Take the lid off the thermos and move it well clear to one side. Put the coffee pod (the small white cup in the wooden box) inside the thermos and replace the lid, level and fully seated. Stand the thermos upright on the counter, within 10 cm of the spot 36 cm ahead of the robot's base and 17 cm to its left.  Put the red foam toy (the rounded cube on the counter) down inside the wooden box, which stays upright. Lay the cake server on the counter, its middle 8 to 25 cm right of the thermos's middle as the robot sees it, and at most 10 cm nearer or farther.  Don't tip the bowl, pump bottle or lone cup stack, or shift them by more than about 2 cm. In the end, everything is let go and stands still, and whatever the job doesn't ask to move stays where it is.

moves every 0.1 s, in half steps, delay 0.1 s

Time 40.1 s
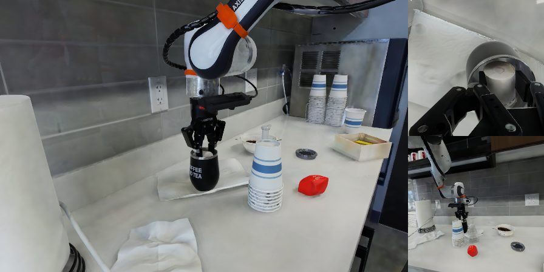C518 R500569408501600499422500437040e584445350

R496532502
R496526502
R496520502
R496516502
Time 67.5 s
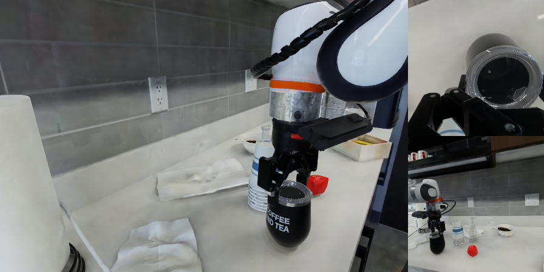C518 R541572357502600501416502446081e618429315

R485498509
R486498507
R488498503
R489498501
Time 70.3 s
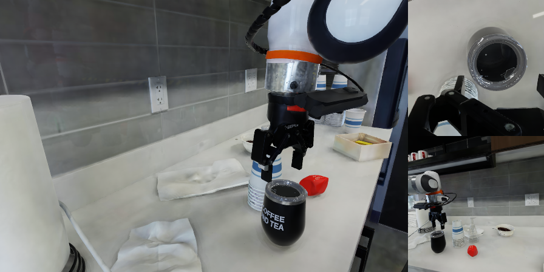C518 R540558361500600500417500445088e626430309

R618478588
R636490597
R628490590503496496500
R613488582503496496500
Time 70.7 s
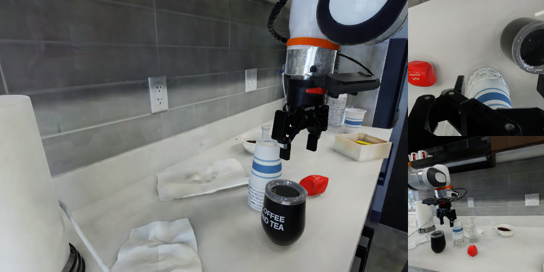C518 R553555374499600499416498446088e631430306

R597514585503494496500
R588542594503496496500
R578564600
R572580606500496496500
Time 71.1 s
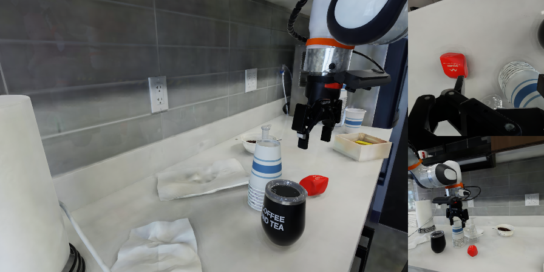C518 R568556389497600500417498445088e630430308

R555586589499496494500
R541586574499496494500
R526572550501496493500
R514558531501496493500
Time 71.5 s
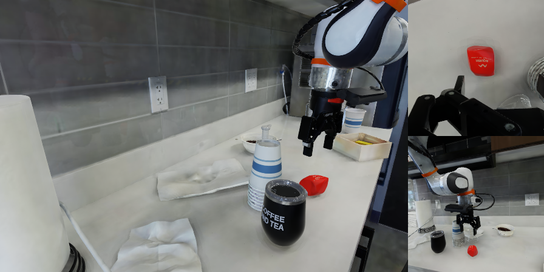C518 R574566398497600499417498444088e624429318

R508536518502498495500
R506518513
R506508508
R505504506
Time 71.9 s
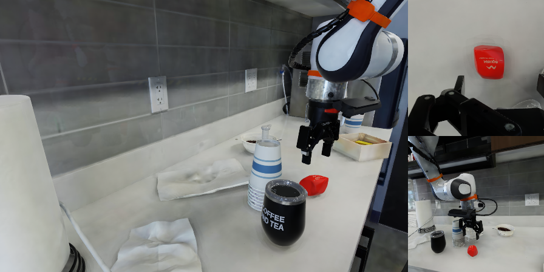C518 R575571401499600499417499444088e619429324

R505504506
R507504506
R507504506
R506504504
R506504504
R506504504
R506504504
R506504504
R506504504
R505504502
R502504499
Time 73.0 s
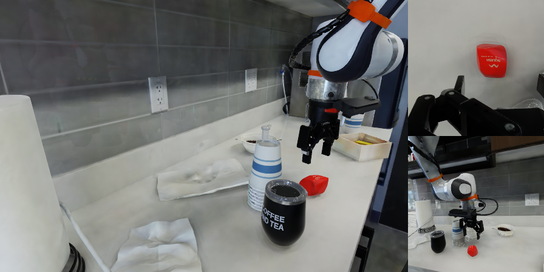C518 R576571401500600500418500443088e619429324

R499504498
R498502496
hold
hold
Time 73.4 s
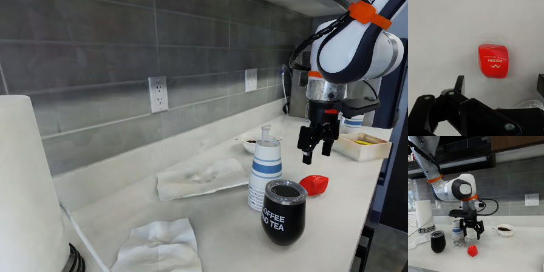C518 R576572402500600500418500443088e619429325

hold
R498518496
R498536496
R499558494
R500576491
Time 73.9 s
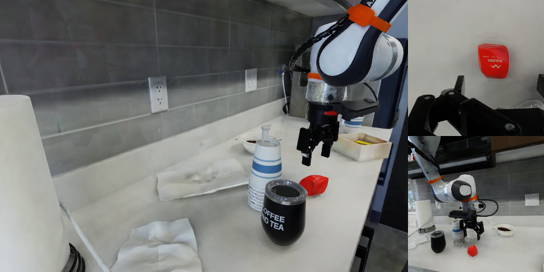C518 R576574402500600501418500443088e618429327

R498580492
R497580495
R496564497
R497550499
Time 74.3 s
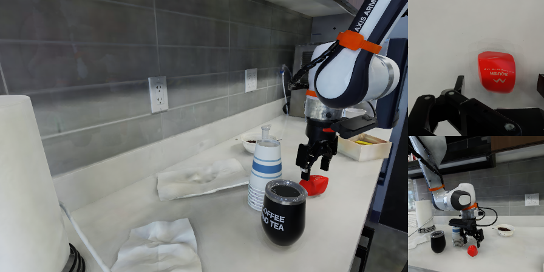C518 R576584401501600501417501444088e611431334

R498528501
R495512503
R493502503
R493498503
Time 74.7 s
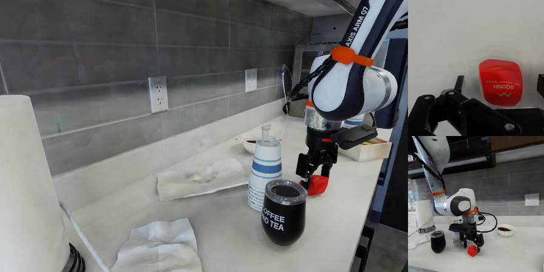C518 R576589400501600501417502444088e607433339

R493498503
R492498502
R494500501
R494500501
R494500501
R494500501
R494500501
R494500501
R494500501
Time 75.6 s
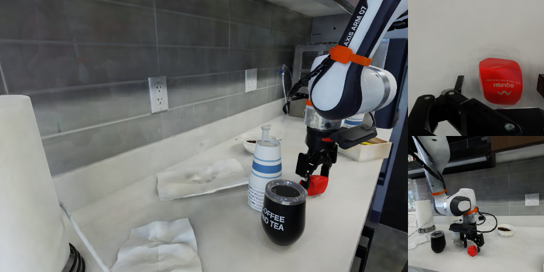C518 R576589401501600501417501444088e607433339

R496500500
hold
hold
hold
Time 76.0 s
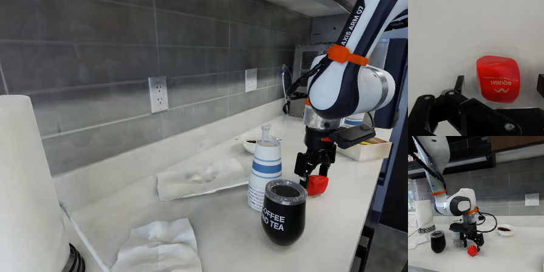C518 R575589401500600501418500443088e607433339

hold
R503500501497500499460
R503500501497500499460
R502500499497500499460
R504500498497500499460
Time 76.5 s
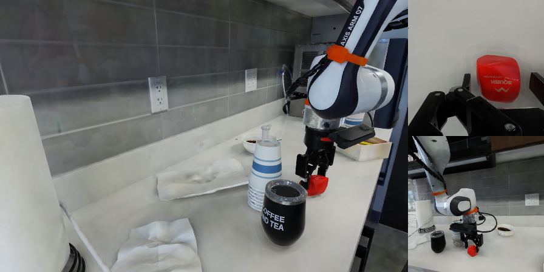C518 R575589401500600501418500443069e606433339

R504500498497500499460
R504498498497500499460
R504498498497500499460
R504498498497500499460
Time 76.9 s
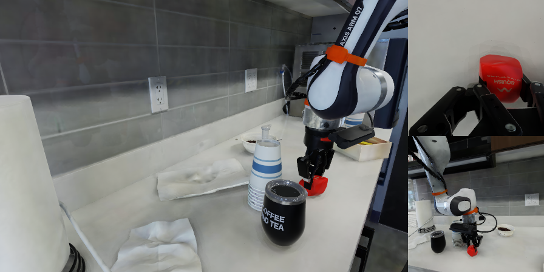C518 R575589401500600501418500443041e606433339

R506478499497500499460
R507456501497500499460
R535448528500488500490
R563444554500474500490
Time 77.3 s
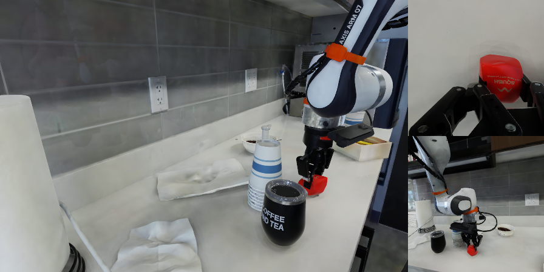C518 R575588401500600500418500443041e607433339

R600444581500460500490
R621444598499452498490
R629442605501448497490
R627440606501444497490
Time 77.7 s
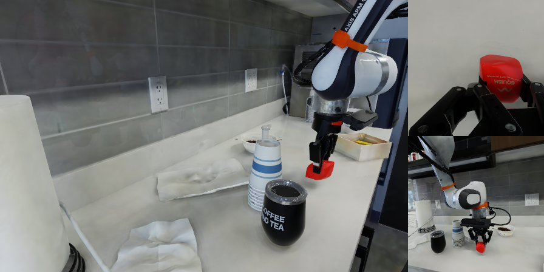C518 R589580415498600500432499427041e613432338

R624440605500444496490
R622440604498442496490
R621444607497444495490
R622452611497444495490
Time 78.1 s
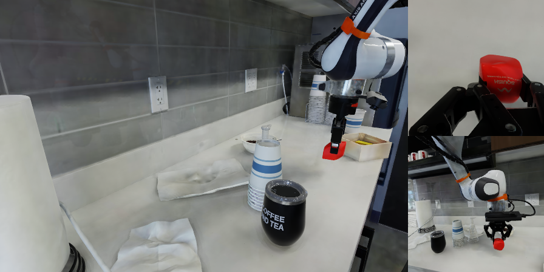C518 R604572429498600501452500412040e616432339

R624462614497444495490
R625472616498444496490
R626482618496444497490
R627490620496446495490
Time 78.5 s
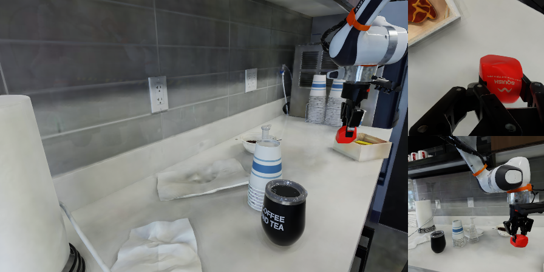C518 R621565445498600502479501402040e617434346

R621496618496448495490
R618500615496450495490
R597510598496458497490
R578520583496464497490
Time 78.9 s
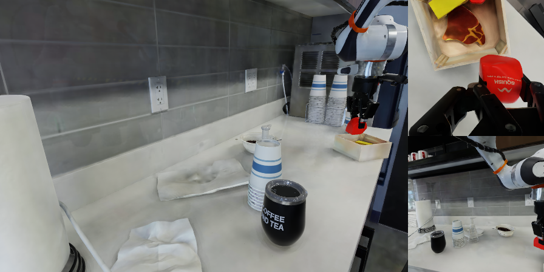C518 R638563461499600502506502400040e617440358

R550526554496478497490
R527530534496488500490
R512520516496494500490
R506510508
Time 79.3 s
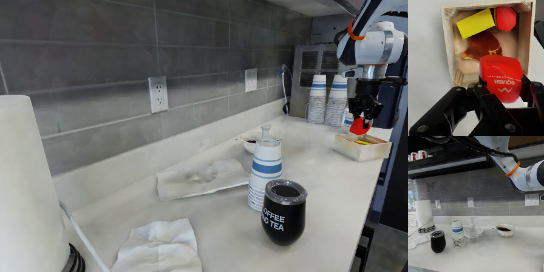C518 R646567469500600501518501402040e617445366

R506500504
R505494502
R506494499
R508496498
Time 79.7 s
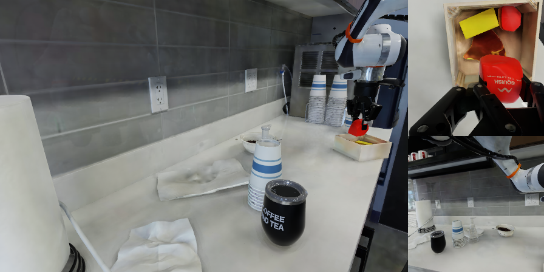C518 R646568470500600500519500402040e617447368

R507496497
R507496497
R507496497
R507496497
R507496497
R508496498
R504498500
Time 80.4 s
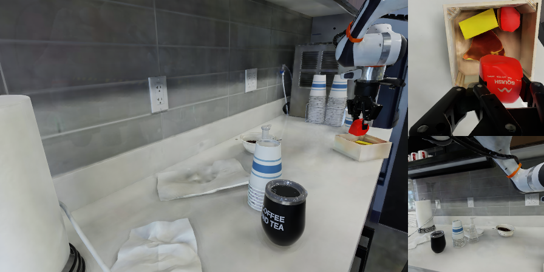C518 R646567470500600500519500402040e617447368

hold
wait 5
R503520501
R503540501
R504558503
